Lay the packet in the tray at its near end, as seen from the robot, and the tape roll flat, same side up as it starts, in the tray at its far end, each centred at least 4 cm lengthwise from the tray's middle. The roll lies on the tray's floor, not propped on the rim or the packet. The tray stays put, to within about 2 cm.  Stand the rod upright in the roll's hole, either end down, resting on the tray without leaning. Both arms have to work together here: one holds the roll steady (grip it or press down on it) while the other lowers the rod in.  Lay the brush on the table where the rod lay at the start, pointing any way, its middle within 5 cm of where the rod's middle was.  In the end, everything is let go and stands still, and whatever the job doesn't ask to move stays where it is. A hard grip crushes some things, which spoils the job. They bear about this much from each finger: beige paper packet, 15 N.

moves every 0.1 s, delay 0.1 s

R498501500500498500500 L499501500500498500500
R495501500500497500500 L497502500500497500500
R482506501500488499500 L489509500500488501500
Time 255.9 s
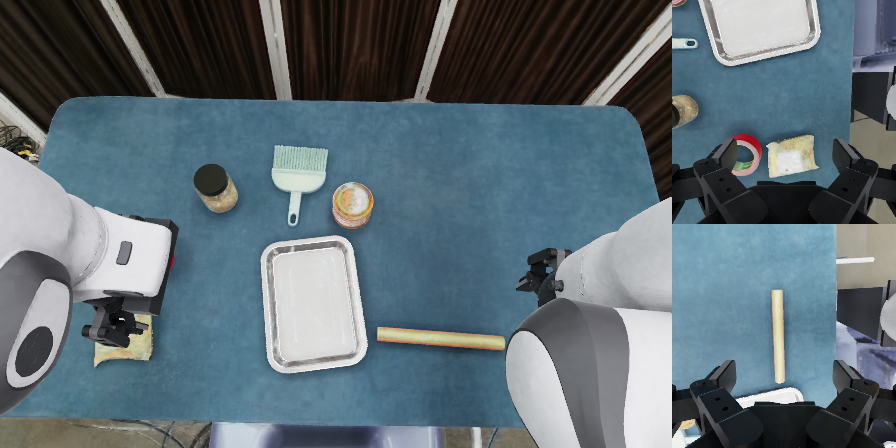C569 R560641270498600497490497401085e553554154 L437638280501600502491502400085e427555161

R469510502500479499500 L482515499500479501500
R446518504500466498500 L469527498499466502500
R430526505500456497500 L460538497499456503500
R417534505500447497500 L452547496498448504500
R410538506500443497500 L449551496497444504500
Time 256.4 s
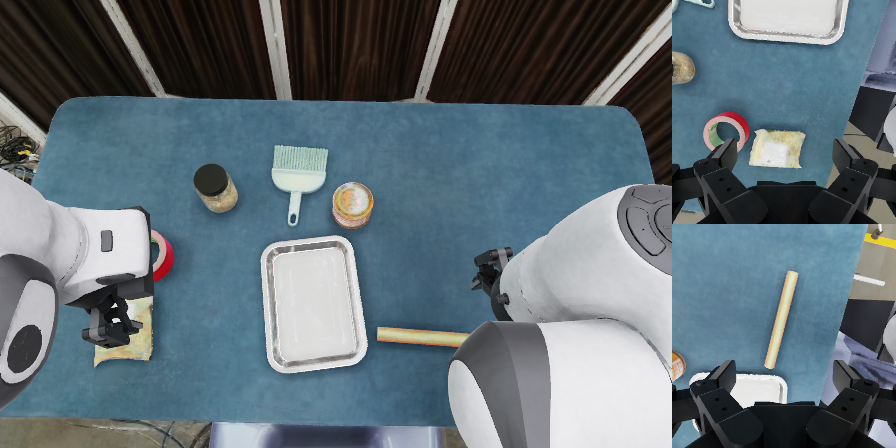C569 R542644271501600500531499405085e556552157 L427644280499600502532502405085e431554163

R409540507500441498500 L447553496496442503500
R409540507499441498500 L447552496496442503500
R409540508499441498461 L448552497495442502461
R409539509499441498461 L449552497495441502461
R408537511499441498462 L449552497494441501464
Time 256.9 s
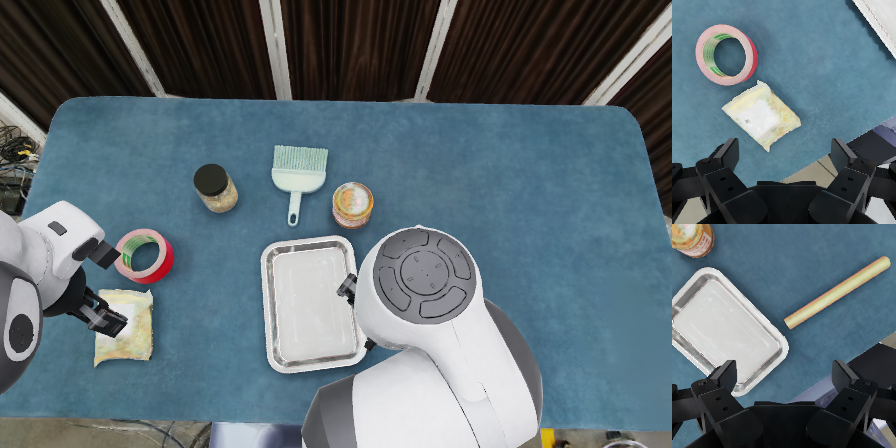C569 R512655272503600505584500446076e558549169 L409659279497600498585502447075e438550173

R407537512500440498477 L449552497494441501478
R407537513501440498492 L449551498494441500493
R407538514501440498500 L449550500494442499500
R407539514501440498500 L451547502494442498500
R406540514501440499500 L453545503495442498500
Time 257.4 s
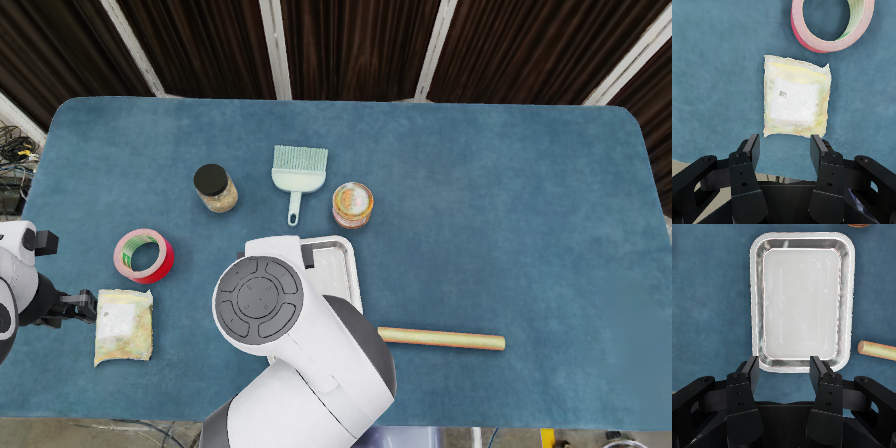C569 R478666275498600510598501519046e548547191 L390676277501600493598501521046e433546194

R405540514501440499500 L462538504495441497500
R405540513501440500500 L470532504496441496500
R404540513501440501500 L482521505497440495500
R403540513501440502500 L490513505498440496500
R407539513500443502500 L496507504499443496500
